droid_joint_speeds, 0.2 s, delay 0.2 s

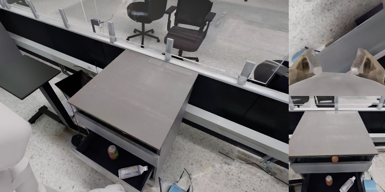R joints -29 32 63 151 -101 31 -24, 237 -159 -391, 27 12 -96, 50 83 24, 86. Camera 127 -383 735, 57 33 -75, 50 -87 0

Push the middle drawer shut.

[0.17, 0.09, -0.27, -0.29, -0.09, -0.02, -0.12, 0.51]
